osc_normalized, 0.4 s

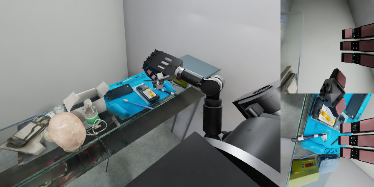R 558 -454 123, 46 67 -58, 82 -57 0, 37, tips -23 93 159, -32 127 156, -40 150 134, -35 169 108. L 502 279 245, 78 -57 25, -36 -75 -56, 42, tips -21 -99 156, -31 -140 156, -39 -161 133, -36 -178 105. Base. Head -36 41. Camera 96 -36 563, 61 -43 -66, -58 -82 0

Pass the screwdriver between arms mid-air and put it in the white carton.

[0.026, -0.031, 0.020, 0.019, -0.044, -0.049, 0.38, 0.000, 0.000, 0.000, 0.000, 0.000, 0.000, 0.000, 0.000, 0.000, 0.000, 0.000, 0.000, 0.000, 0.000, 0.000, 0.000, 0.000, 0.000, 0.33, 0.000, 0.000, 0.000, 0.000, 0.000, 0.000, 0.000, 0.000, 0.000, 0.000, 0.000, 0.000, 0.000, 0.000, 0.000, -0.005, 0.001]
